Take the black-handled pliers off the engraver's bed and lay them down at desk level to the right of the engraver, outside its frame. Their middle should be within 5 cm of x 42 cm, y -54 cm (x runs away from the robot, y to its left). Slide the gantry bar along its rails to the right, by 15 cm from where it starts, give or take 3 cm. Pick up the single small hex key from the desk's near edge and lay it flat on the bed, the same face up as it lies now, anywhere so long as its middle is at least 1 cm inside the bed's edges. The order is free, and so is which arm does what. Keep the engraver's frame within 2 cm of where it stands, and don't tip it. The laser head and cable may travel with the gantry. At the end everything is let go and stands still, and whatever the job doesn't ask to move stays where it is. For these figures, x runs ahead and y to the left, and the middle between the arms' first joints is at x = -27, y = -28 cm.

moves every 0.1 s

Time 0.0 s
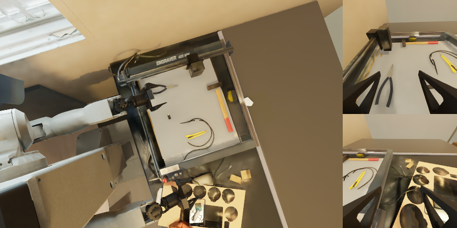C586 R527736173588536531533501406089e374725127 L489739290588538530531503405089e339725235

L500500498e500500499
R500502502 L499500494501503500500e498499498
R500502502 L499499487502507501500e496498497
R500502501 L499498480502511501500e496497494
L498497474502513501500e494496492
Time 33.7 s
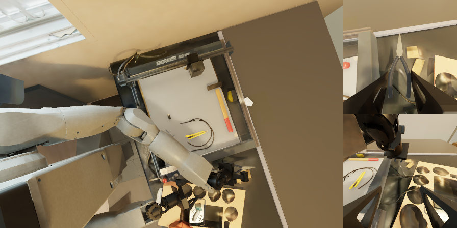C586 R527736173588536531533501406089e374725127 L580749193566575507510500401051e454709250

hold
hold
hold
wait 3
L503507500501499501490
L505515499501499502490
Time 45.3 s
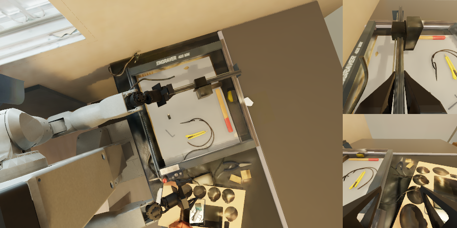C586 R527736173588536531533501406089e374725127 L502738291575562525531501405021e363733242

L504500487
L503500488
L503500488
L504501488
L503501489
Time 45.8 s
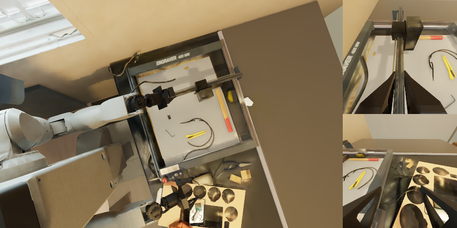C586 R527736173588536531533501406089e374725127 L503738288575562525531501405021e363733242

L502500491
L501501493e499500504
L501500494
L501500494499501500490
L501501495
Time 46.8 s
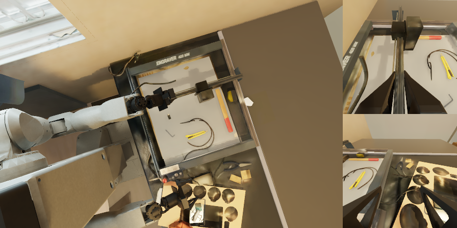C586 R527736173588536531533501406089e374725127 L503738287575562525531500405021e363733242

hold
L500500499499500500515
L500500499499500500515
L500500501500500500511
L499499505
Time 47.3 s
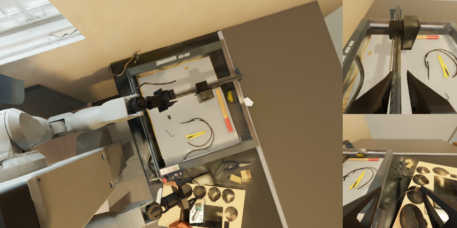C586 R527736173588536531533501406089e374725127 L504738285575562522530498405034e363733242

L499499505
L499499504
L500492504502500496512
L500485503503500493512
L499474502504500490513
L499464501504499489507
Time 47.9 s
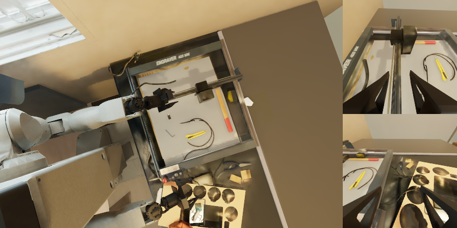C586 R527736173588536531533501406089e374725127 L504732285580554524530499405050e360733242

L499461501504499489500
L500462501504500489500e493499507
L500478502502500494500e495499508
L499492502
L499499502
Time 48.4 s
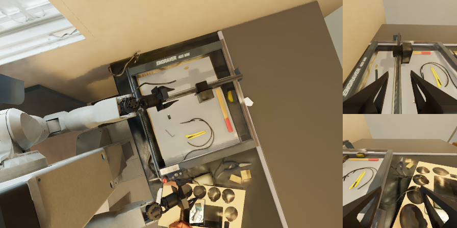C586 R527736173588536531533501406089e374725127 L504720286586543527530499405051e358732243

L500500500
hold
hold
hold
hold
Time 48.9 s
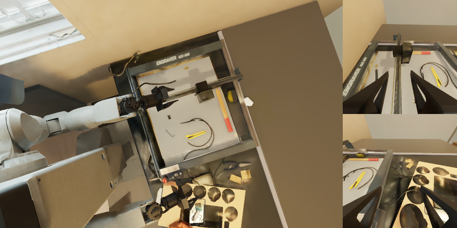C586 R527736173588536531533501406089e374725127 L504720286586543527530499405051e358732243

hold
hold
hold
hold
hold
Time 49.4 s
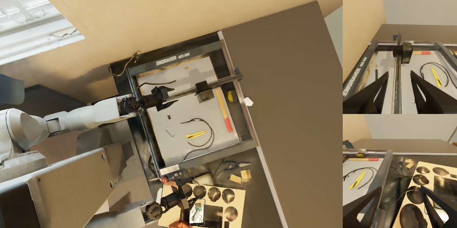C586 R527736173588536531533501406089e374725127 L504720286586543527530499405051e358732243

hold
hold
hold
hold
hold
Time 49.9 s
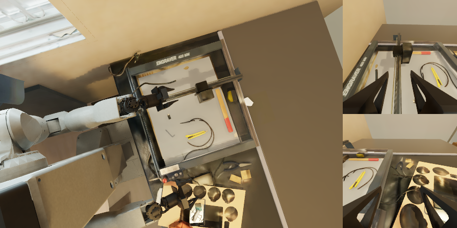C586 R527736173588536531533501406089e374725127 L504720286586543527530499405051e358732243

done
